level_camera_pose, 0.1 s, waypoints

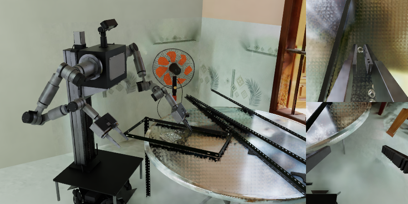R -164 743 1412, 73 63 -28, -33 -3 -94, 92. L 243 829 1749, 55 82 -15, -26 0 -97, 11. Camera 845, 0 34 94, 100 0 0
R459686603573563472467497406092 L561707687555582485474500403011

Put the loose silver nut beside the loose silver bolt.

R459685603573563472467497406092 L561704687556582485474500404000
